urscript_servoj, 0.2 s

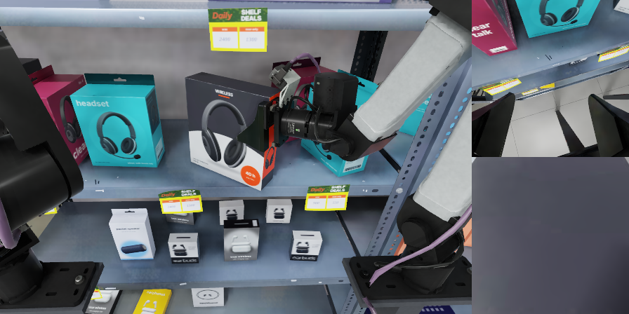R joints 29 88 21 59 -25 -1, 300 -58 132, 57 81 -11, 81 -58 -3, 62. L joints 56 39 45 -70 56 59, 170 341 201, 82 -26 -51, -30 -95 0, 86. Camera -256 -4 424, 84 -3 -55, -3 -100 1
servoj([0.5101, 1.5370, 0.3725, 1.0376, -0.4388, -0.0234]) # right
rq_move(73) # right
servoj([0.9729, 0.6789, 0.7816, -1.2232, 0.9693, 1.0376]) # left
rq_move(3) # left

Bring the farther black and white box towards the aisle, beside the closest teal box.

servoj([0.6932, 1.4709, 0.3309, 1.1630, -0.4572, -0.0145]) # right
rq_move(193) # right
rq_move(0) # left
